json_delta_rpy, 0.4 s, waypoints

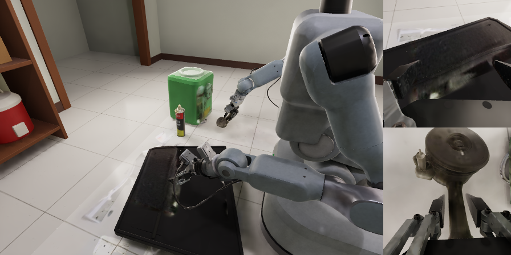R 358 -515 82, 32 -5 -95, 88 -35 32, 34. L 411 194 218, 79 -15 -59, -17 -99 3, 101. Camera 115 732 852, 32 -77 -56, -93 -38 0

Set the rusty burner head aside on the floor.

{"right": {"position": {"x": -55.9, "y": -84.3, "z": -6.8}, "rotation": {"roll": -0.6, "pitch": 0.2, "yaw": -5.3}, "grip": 0.00}}
